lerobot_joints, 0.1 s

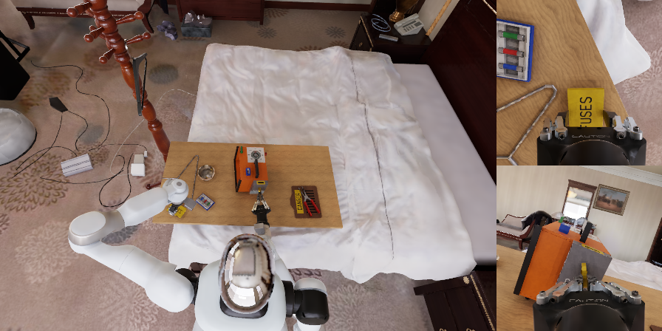R joints -72 81 -3 118 -11 -23 23, 506 -37 224, 99 12 -8, 13 -96 26, 7. L joints -63 -25 111 -112 3 20 69, 407 388 146, 10 24 -97, -92 39 0, 57. Camera -92 1 1411, 54 3 -84, 8 -100 2
{"right_j1.pos": -72.1, "right_j2.pos": 80.9, "right_j3.pos": -2.8, "right_j4.pos": 118.2, "right_j5.pos": -11.3, "right_j6.pos": -22.9, "right_j7.pos": 23.5, "right_grip.pos": 7, "left_j1.pos": -63.4, "left_j2.pos": -24.9, "left_j3.pos": 111.3, "left_j4.pos": -111.6, "left_j5.pos": 2.5, "left_j6.pos": 20.3, "left_j7.pos": 69.1, "left_grip.pos": 57}

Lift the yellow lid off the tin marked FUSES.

{"right_j1.pos": -72.1, "right_j2.pos": 80.9, "right_j3.pos": -2.8, "right_j4.pos": 118.2, "right_j5.pos": -11.3, "right_j6.pos": -22.9, "right_j7.pos": 23.5, "right_grip.pos": 0, "left_j1.pos": -61.6, "left_j2.pos": -24.8, "left_j3.pos": 112.0, "left_j4.pos": -111.2, "left_j5.pos": 3.2, "left_j6.pos": 21.2, "left_j7.pos": 66.9, "left_grip.pos": 17}
